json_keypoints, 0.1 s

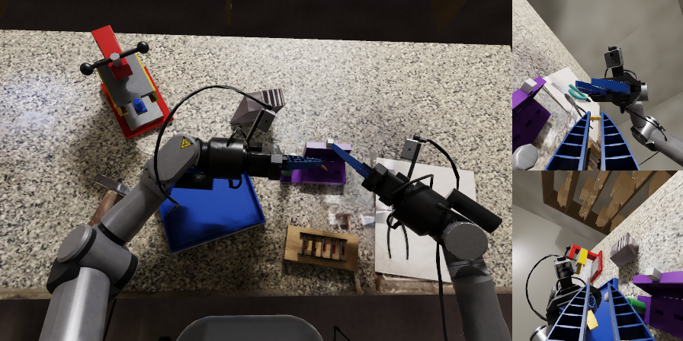R 455 -228 164, 69 71 -13, 27 -42 -87, 24. L 428 -180 155, -5 -100 2, -56 4 83, 13. Camera 156 -12 848, 34 -6 -94, -1 -100 6
{"right": {"points": [372.0, -313.2, 178.9, 449.3, -218.9, 182.4, 461.0, -237.2, 144.6]}, "left": {"points": [433.7, -60.4, 153.0, 418.2, -179.5, 169.0, 436.9, -181.0, 141.4]}}

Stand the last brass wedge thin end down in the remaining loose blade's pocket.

{"right": {"points": [391.1, -310.7, 203.3, 466.7, -218.4, 177.3, 475.7, -245.9, 143.8]}, "left": {"points": [410.9, -75.3, 162.0, 382.8, -192.3, 151.1, 403.2, -192.0, 131.6]}}
